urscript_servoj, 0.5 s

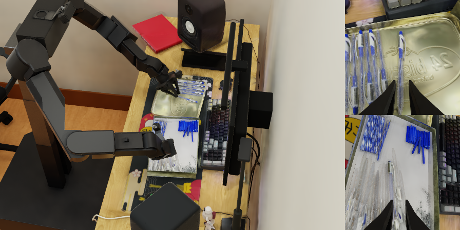R joints -53 36 59 -62 15 60 -21, 522 -201 77, 16 63 -76, 91 20 36, 17. L joints 24 -30 -49 91 40 29 -44, 485 173 23, 64 -14 -75, -22 -98 0, 20. Camera 788 -1496 1726, -13 66 -74, 98 19 0
servoj([-0.9333, 0.6309, 1.0330, -1.0820, 0.2531, 1.0545, -0.3629]) # right
rq_move(211) # right
servoj([0.4120, -0.5247, -0.8554, 1.5809, 0.6900, 0.5014, -0.7685]) # left
rq_move(205) # left

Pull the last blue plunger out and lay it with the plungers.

servoj([-0.6645, 0.7274, 0.7847, -1.4006, -0.0623, 0.9738, -0.0043]) # right
rq_move(209) # right
servoj([0.4070, -0.5220, -0.8603, 1.5618, 0.6935, 0.4952, -0.7655]) # left
